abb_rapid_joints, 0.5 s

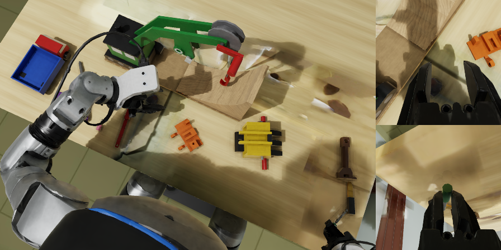R joints -23 -103 84 -19 -58 0 7, 158 -323 41, 38 -3 -93, 38 92 12, 10. L joints -4 51 -5 -21 -17 46 -52, 261 138 67, 41 -60 -69, -82 -58 3, 38. Camera 107 -5 712, 19 9 -98, 43 -90 0
T_ROB_R: MoveAbsJ [-23.4,-103.2,84.1,-18.8,-58.4,0.5,6.6], vmax, fine, tool0;
T_ROB_R: g_MoveTo 10.4;
T_ROB_L: MoveAbsJ [-4.2,50.6,-4.7,-21.1,-16.5,45.9,-51.7], vmax, fine, tool0;
T_ROB_L: g_MoveTo 38.0;

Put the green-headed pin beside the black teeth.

T_ROB_R: MoveAbsJ [-25.5,-97.5,81.5,-32.4,-46.0,15.0,27.4], vmax, fine, tool0;
T_ROB_R: g_MoveTo 0.0;
T_ROB_L: MoveAbsJ [6.1,56.9,7.0,-8.2,-17.1,29.9,-59.1], vmax, fine, tool0;
T_ROB_L: g_MoveTo 38.2;
